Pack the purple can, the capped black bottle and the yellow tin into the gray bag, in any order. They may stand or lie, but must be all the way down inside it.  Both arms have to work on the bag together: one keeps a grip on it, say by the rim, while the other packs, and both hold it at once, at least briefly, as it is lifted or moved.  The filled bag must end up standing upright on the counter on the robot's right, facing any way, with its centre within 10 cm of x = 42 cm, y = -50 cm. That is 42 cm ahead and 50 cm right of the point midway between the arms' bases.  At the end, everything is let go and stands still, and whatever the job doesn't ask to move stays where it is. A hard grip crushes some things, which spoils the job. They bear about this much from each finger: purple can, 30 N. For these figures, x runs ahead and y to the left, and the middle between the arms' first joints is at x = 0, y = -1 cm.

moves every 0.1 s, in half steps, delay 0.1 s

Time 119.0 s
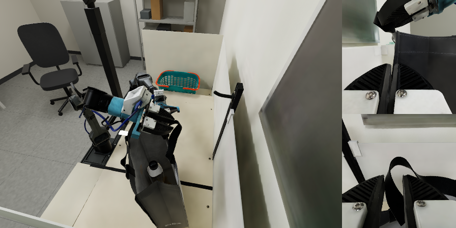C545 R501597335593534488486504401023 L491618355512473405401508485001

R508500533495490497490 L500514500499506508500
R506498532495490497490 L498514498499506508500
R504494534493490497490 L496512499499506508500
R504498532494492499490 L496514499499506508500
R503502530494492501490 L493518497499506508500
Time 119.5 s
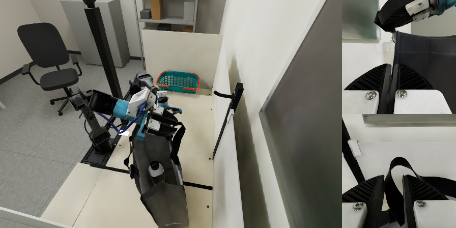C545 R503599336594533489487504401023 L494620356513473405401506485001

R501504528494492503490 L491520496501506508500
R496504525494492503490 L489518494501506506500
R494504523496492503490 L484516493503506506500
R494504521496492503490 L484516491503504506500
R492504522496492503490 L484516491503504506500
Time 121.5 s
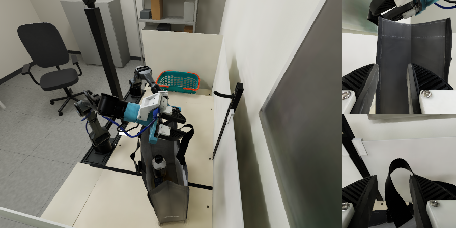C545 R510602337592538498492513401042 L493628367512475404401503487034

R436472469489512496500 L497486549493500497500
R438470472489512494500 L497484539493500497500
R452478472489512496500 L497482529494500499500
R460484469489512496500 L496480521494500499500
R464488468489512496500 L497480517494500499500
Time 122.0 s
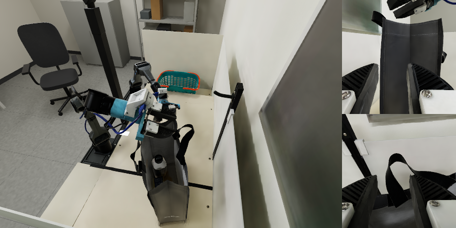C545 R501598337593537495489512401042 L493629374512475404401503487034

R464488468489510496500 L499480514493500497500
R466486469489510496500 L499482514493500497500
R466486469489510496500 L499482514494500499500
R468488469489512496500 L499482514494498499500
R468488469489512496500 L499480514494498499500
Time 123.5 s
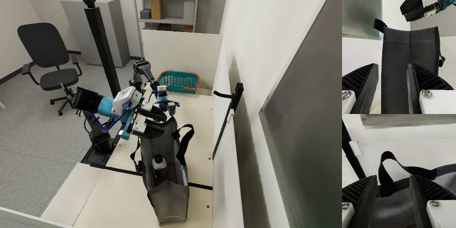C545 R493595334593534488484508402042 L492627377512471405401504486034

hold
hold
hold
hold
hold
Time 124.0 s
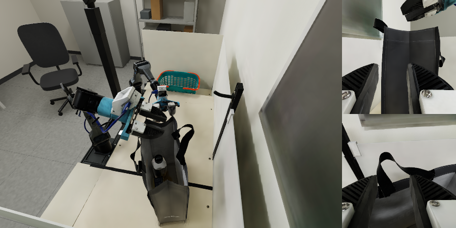C545 R493595333593533487484508402042 L492627377512471405401504486034

hold
hold
hold
hold
hold
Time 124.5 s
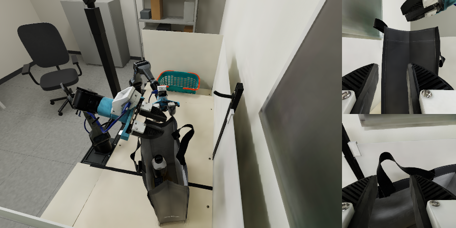C545 R493595333593533487484508402042 L492627377512471405401504486034

hold
hold
hold
hold
hold
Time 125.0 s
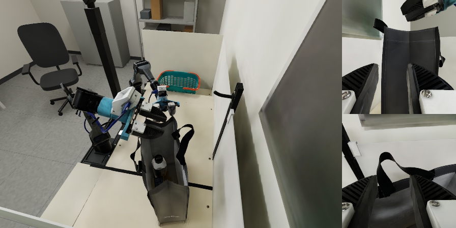C545 R493595333593533487484508402042 L492627377512471405401504486034

done
